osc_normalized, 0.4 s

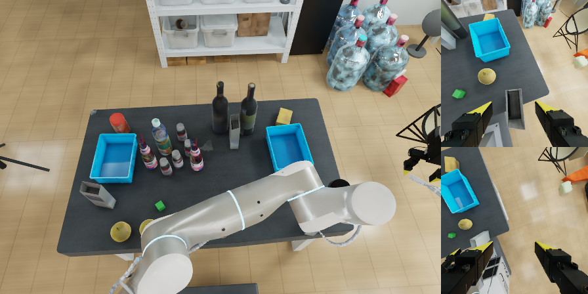R 428 -635 406, 0 0 -100, -34 -94 0, 69. L 393 -402 223, 33 -9 -94, -25 -97 0, 67. Camera 95 -17 1204, 50 -2 -87, -4 -100 0

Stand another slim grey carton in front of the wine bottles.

[0.000, 0.000, 0.000, 0.000, 0.000, 0.000, -0.64, -0.022, -0.002, -0.383, -0.001, 0.000, 0.071, -0.60]
